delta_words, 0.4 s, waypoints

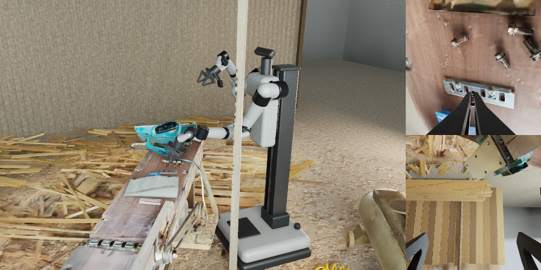R -10 446 2144, -75 60 -26, 34 2 -94, 89. L -168 768 1702, -41 91 2, 90 41 -12, 4. Camera 818, 0 34 94, 100 0 0

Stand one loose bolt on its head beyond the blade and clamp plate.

L left 45 up 8 away 33 tipaway 22 ccw 13 tipleft 7 close 4
